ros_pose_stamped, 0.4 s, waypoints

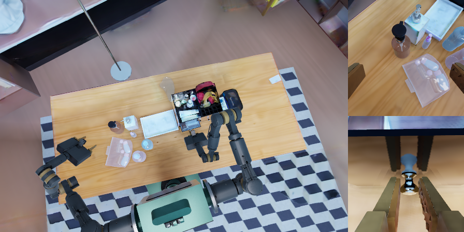R 372 -252 59, 69 -2 -72, -4 -100 -1, 14. L 472 353 341, 36 -53 -77, -82 -57 0, 72. Camera 227 -75 1475, 21 -7 -98, -31 -95 0
right_pose: {position: {x: 0.3716, y: -0.2519, z: 0.0593}, orientation: {x: 0.928, y: -0.020, z: 0.371, w: 0.005}}
right_gripper: {position: 0.0137}
left_pose: {position: {x: 0.4716, y: 0.3534, z: 0.3410}, orientation: {x: 0.834, y: -0.435, z: 0.301, w: 0.159}}
left_gripper: {position: 0.0720}

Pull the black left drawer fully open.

right_pose: {position: {x: 0.3485, y: -0.2511, z: 0.0599}, orientation: {x: 0.941, y: -0.019, z: 0.339, w: 0.004}}
right_gripper: {position: 0.0000}
left_pose: {position: {x: 0.4722, y: 0.3558, z: 0.3416}, orientation: {x: 0.834, y: -0.432, z: 0.303, w: 0.159}}
